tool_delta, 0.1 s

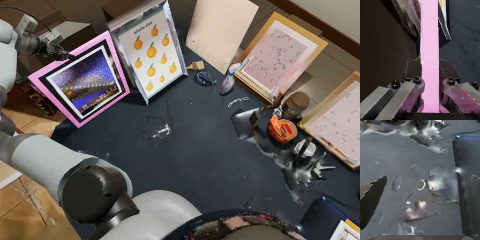R 350 959 -61, 54 58 62, 76 -2 -65, 92. L -455 766 667, 43 82 38, 66 0 -75, 14. Camera 1224, 0 90 43, 100 0 0

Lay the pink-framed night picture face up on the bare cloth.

L502500497500500500486
